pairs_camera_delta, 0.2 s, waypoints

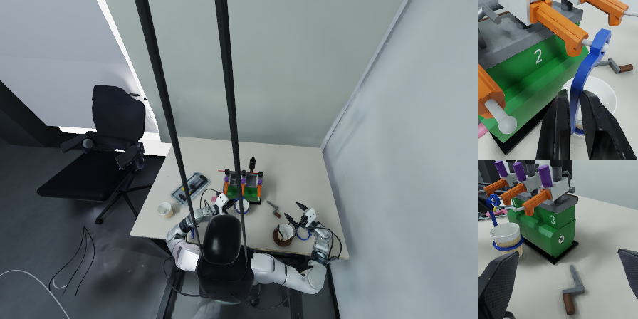R 256 244 878, -62 -52 59, 78 -46 42, 82. L -27 219 946, 75 -21 63, 60 61 -51, 10. Camera 1026, 2 -63 -77

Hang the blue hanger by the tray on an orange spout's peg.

R: position x=+1 y=+0 z=+0 rotation rx=-0.1 ry=+0.2 rz=+0.1 grip=+1 | L: position x=+0 y=-6 z=+5 rotation rx=+0.6 ry=+0.0 rz=-0.1 grip=-10
